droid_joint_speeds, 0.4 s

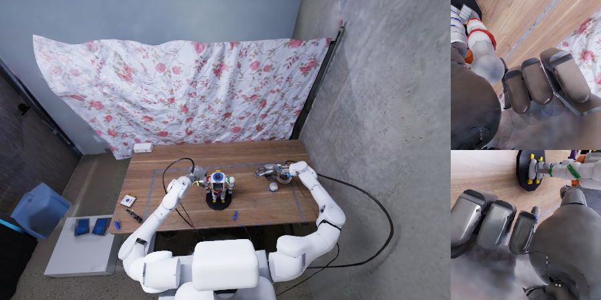R joints -5 -68 -62 -76 49 -7 54, 562 -238 207, -37 87 -33, -67 -1 74, 42, tips -48 -129 238, -48 -183 242, -20 -140 138, -1 -142 133, 16 -149 128. L joints 38 45 24 -131 53 13 -58, 529 104 225, 8 5 -100, 100 -4 7, 45, tips -89 135 214, -88 193 219, -43 152 124, -25 150 119, -8 162 111. Camera -118 13 1284, 65 -4 -76, -6 -100 1

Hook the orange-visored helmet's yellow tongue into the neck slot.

[0.17, -0.01, -0.08, -0.09, -0.46, 0.03, 0.01, 0.52, 0.000, 0.000, 0.000, 0.000, 0.000, 0.000, 0.000, 0.000, 0.000, 0.000, 0.000, 0.000, 0.000, 0.000, 0.000, 0.43, 0.25, -0.68, -0.02, -0.54, -0.20, 0.28, 0.50, 0.000, 0.000, 0.000, 0.000, 0.000, 0.000, 0.000, 0.000, 0.000, 0.000, 0.000, 0.000, 0.000, 0.000, 0.000]
